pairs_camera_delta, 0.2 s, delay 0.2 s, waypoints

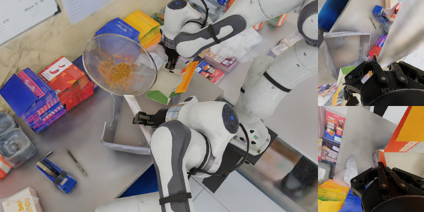R 61 -166 1168, 0 54 84, -38 78 -50, 2. L -60 53 827, -64 8 77, -75 -27 -60, 31. Camera 1098, 0 -53 -85

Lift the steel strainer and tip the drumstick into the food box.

R: position x=-5 y=+1 z=+0 rotation rx=-0.1 ry=+0.7 rz=+1.4 grip=-2 | L: position x=+39 y=+0 z=+4 rotation rx=-2.9 ry=-16.5 rz=+9.0 grip=-31
